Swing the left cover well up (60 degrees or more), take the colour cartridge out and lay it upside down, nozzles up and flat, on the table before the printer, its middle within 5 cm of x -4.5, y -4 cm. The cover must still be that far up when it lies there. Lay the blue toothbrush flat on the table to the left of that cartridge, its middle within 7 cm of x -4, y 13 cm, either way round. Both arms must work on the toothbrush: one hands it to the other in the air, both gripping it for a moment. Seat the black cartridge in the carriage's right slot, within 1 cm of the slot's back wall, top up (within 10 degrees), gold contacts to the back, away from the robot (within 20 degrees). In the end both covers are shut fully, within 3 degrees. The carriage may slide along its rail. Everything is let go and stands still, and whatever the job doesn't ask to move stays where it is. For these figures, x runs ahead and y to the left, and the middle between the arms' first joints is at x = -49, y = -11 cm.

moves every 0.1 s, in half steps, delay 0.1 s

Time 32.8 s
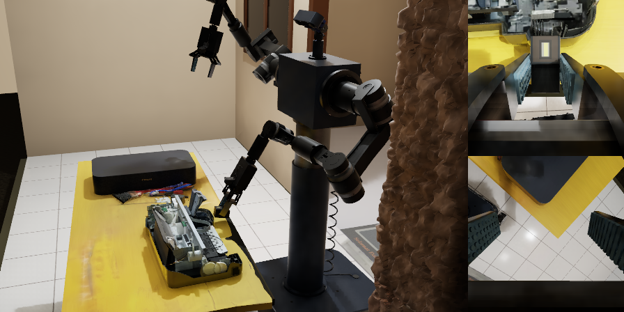C520 R463611817473596490418482554085 L489707672452587489476500597029

L498506506501500496500
L496506505501500496500
L496506505501500496500
L498506506501500496500
L499504504
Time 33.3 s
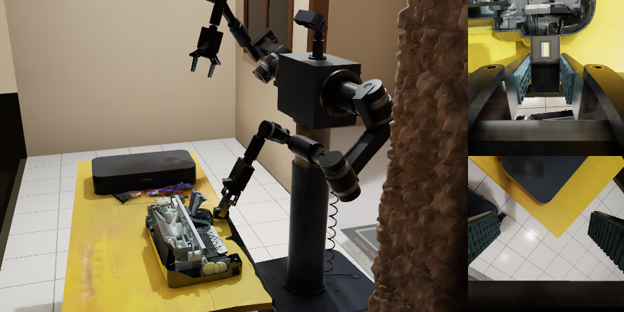C520 R463611817473596490418482554085 L488709674455589490476499597029

L497504501
L498506499
L500506500
L500504500
L500504500
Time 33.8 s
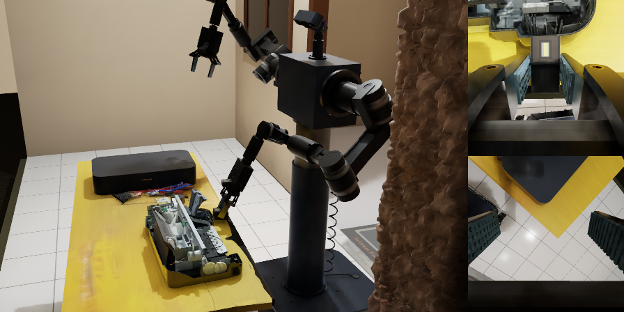C520 R463611817473596490418482554085 L488710674456589490476499597029

L500504500
L500504500
L498504499
L498504499
L500506500
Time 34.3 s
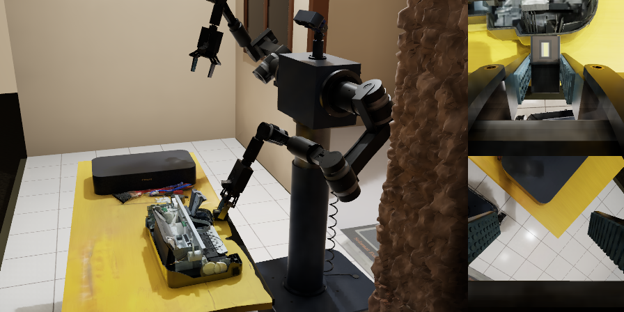C520 R463611817473596490418482554085 L488711674456589490476499597029

L500506500
L500504500
L500504500
hold
hold
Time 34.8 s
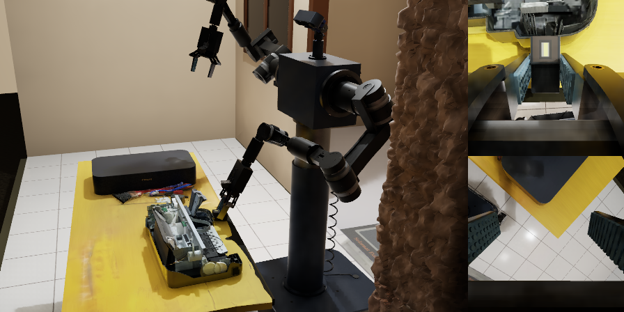C520 R463611817473596490418482554085 L487711674455589489476500597029

hold
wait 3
R500500500500500500460 L500500500501500498523
R500500500500500500460 L500500500501500498523
R500500500500500500460 L500500500500500500517
R500500500500500500471
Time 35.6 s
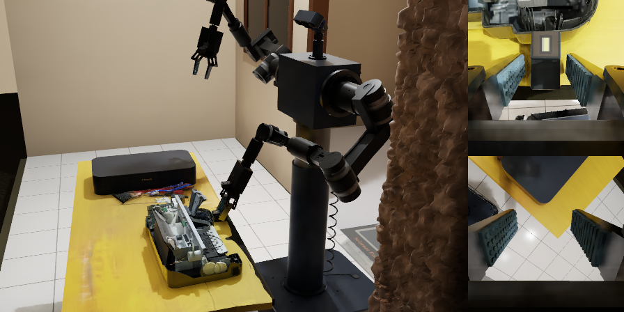C520 R463611817473596490418482554037 L487712674456589490476499597049

R500500500500500500491
hold
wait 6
L506490502
L510478502
L512474502
